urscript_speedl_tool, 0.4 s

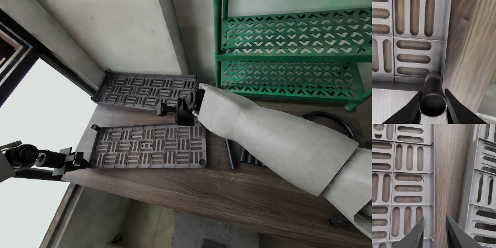R -144 545 281, -54 83 16, 3 -17 98, 25. L -574 569 110, 18 98 1, 6 -1 -100, 26. Camera 623, -18 89 41, 98 20 0

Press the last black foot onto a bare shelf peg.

speedl(in_tool([0.000, 0.000, 0.000, 0.00, 0.00, 0.00]), a=5) # right
rq_move(181) # right
speedl(in_tool([-0.003, 0.010, 0.005, 0.00, 0.00, 0.00]), a=5) # left
rq_move(255) # left
